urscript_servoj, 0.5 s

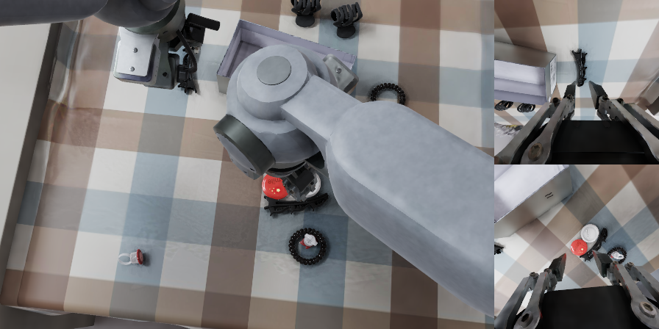R joints -23 69 -42 74 132 2 74, 413 -58 55, 3 -3 -100, -61 -79 0, 55. L joints -12 -83 105 -49 33 -23 25, 594 102 58, 24 -2 -97, 5 100 -1, 26. Camera 247 -39 745, 25 4 -97, 11 -99 -1
servoj([-0.3944, 1.2101, -0.7321, 1.2935, 2.3020, 0.0312, 1.2932]) # right
rq_move(95) # right
servoj([-0.2167, -1.4495, 1.8358, -0.8535, 0.5675, -0.4001, 0.4350]) # left
rq_move(181) # left

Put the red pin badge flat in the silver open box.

servoj([-0.3988, 1.2420, -0.7868, 1.1806, 2.2592, -0.1042, 1.1783]) # right
rq_move(100) # right
